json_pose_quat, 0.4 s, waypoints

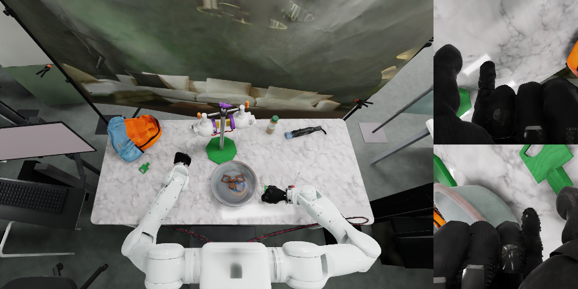R 320 -247 52, 23 -6 -97, -22 -97 0, 29, tips -26 -146 182, -19 -176 177, -14 -128 91, -2 -131 77, 6 -133 70. L 484 228 109, -9 -9 -99, 97 23 -11, 27, tips -34 145 196, -16 170 192, -29 126 96, -17 127 82, -2 122 75. Camera 47 55 1313, 43 -1 -90, -1 -100 0
{"right": {"position": [0.320, -0.247, 0.052], "rotation": [0.015, 0.987, -0.112, 0.118], "gripper": 0.029, "thumb": [-0.026, -0.146, 0.182], "index": [-0.019, -0.176, 0.177], "middle": [-0.014, -0.128, 0.091], "ring": [-0.002, -0.131, 0.077], "little": [0.006, -0.133, 0.070]}, "left": {"position": [0.484, 0.228, 0.109], "rotation": [0.009, -0.615, -0.786, 0.064], "gripper": 0.027, "thumb": [-0.034, 0.145, 0.196], "index": [-0.016, 0.170, 0.192], "middle": [-0.029, 0.126, 0.096], "ring": [-0.017, 0.127, 0.082], "little": [-0.002, 0.122, 0.075]}}

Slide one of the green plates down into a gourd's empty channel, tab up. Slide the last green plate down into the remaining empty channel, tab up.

{"right": {"position": [0.320, -0.247, 0.053], "rotation": [0.016, 0.987, -0.111, 0.118], "gripper": 0.031, "thumb": [-0.025, -0.146, 0.182], "index": [-0.019, -0.175, 0.176]}, "left": {"position": [0.521, 0.378, 0.095], "rotation": [0.068, -0.457, -0.887, 0.001], "gripper": 0.031}}
